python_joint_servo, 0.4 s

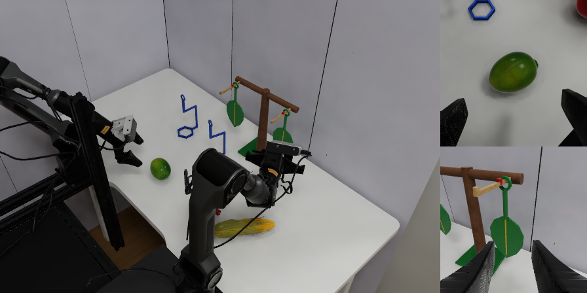R joints 3 94 -32 -30 -54 15, 408 -190 227, 88 46 -14, 47 -88 -1, 39. L joints -43 48 -6 18 13 -20, 157 186 115, 51 -39 -77, -61 -79 -1, 100. Camera -341 -748 1080, 50 54 -68, 74 -68 0
right.servo_j([0.055, 1.638, -0.561, -0.526, -0.936, 0.266])
right.gripper.move(0.039)
left.servo_j([-0.749, 0.841, -0.107, 0.319, 0.223, -0.356])
left.gripper.move(0.100)

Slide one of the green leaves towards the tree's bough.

right.servo_j([0.056, 1.794, -0.694, -0.605, -1.036, 0.283])
right.gripper.move(0.035)
